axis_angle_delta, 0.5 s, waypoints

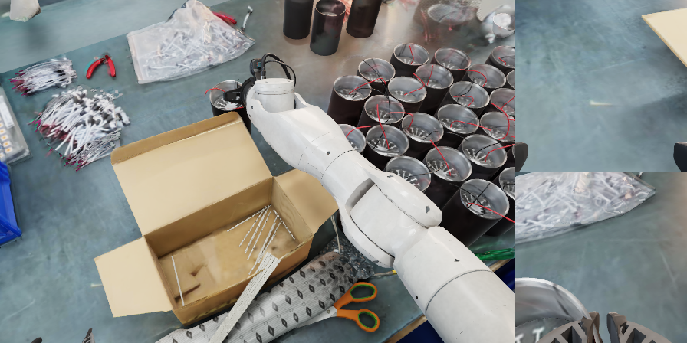R 775 -196 161, 83 -7 -56, -16 -98 -13, 8. L 349 311 135, 77 -19 -61, -24 -97 0, 82. Camera 113 46 828, 52 -22 -83, -38 -92 0

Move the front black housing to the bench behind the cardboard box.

right position: 0.1 0.2 0.2; rotation: -0.77 -0.38 0.51 0.4; gripper: 0.0
